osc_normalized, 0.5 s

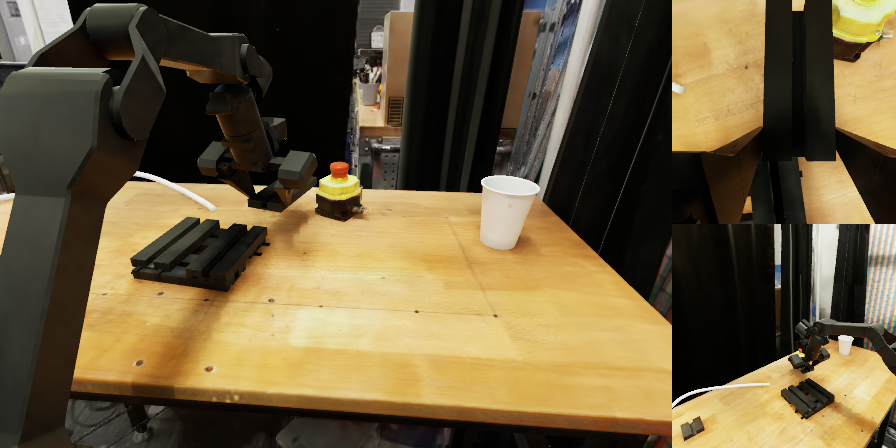R 521 34 79, 40 -5 -91, -14 -99 -1, 59. Camera -53 -216 325, 88 20 -43, 22 -97 1

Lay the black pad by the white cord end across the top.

[-0.126, -0.018, 0.126, 0.000, 0.000, 0.000, 0.56]
